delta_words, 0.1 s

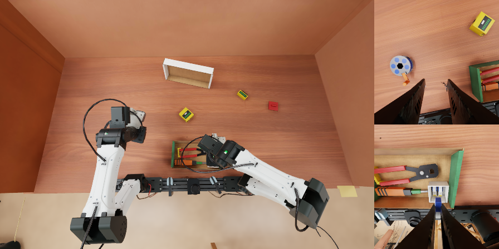R 128 783 72, -2 100 0, 100 2 -5, 9. L -217 728 193, 7 94 33, 97 1 -24, 41. Camera 878, 0 95 30, 100 0 0

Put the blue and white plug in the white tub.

R left 1 down 23 near 5 tipnear 2 tipright 1 close 9 L right 0 close 1
